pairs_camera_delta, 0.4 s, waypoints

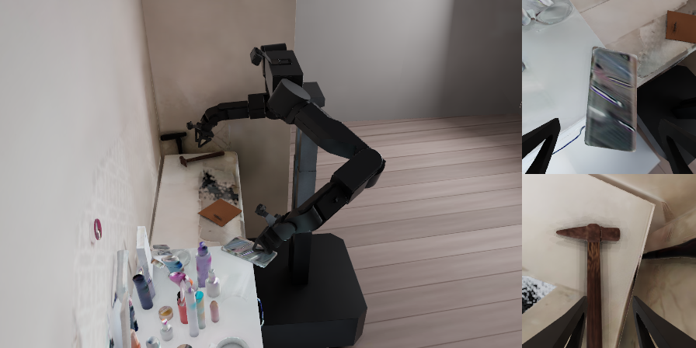R -319 -159 2353, -46 76 46, -40 -64 66, 45. L 6 220 1541, -59 43 68, 47 -50 73, 99. Base. Camera 1292, 0 -83 -56

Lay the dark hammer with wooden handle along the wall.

R: position x=-10 y=+47 z=+20 rotation rx=-0.4 ry=+0.3 rz=+0.3 grip=-1 | L: position x=+0 y=+0 z=+0 rotation rx=+0.7 ry=-0.7 rz=+0.4 grip=-1 | base forward=+0 left=+0 turn_left=+0.0
